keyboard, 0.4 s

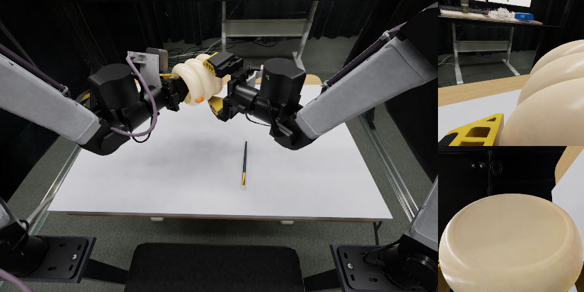R -25 292 422, -78 3 63, 2 100 -1, 91. L -103 302 452, 52 6 85, 85 -16 -50, 16. Camera 463, -1 79 61, 100 1 0

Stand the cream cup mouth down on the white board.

R> a1 r1 w1 x41 L> a5 r2 s11 z22
